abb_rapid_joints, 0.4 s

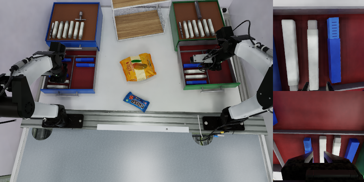R joints 9 89 60 -53 -15 -82, 282 -310 99, 8 28 -96, -99 -3 -10, 23. L joints -2 79 41 -47 -15 -90, 223 438 63, 10 26 -96, 100 -4 9, 22. Camera -162 28 898, 35 1 -94, 1 -100 0
T_ROB_R: MoveAbsJ [9.1,88.9,60.3,-53.1,-15.0,-82.2], vmax, fine, tool0;
T_ROB_R: g_MoveTo 22.6;
T_ROB_L: MoveAbsJ [-1.6,78.8,41.2,-46.8,-14.7,-89.6], vmax, fine, tool0;
T_ROB_L: g_MoveTo 22.4;

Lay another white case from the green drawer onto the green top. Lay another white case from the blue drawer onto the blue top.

T_ROB_R: MoveAbsJ [9.8,90.3,59.9,-53.6,-17.5,-83.2], vmax, fine, tool0;
T_ROB_R: g_MoveTo 22.4;
T_ROB_L: MoveAbsJ [-1.7,81.2,40.2,-45.4,-17.2,-91.3], vmax, fine, tool0;
T_ROB_L: g_MoveTo 22.0;
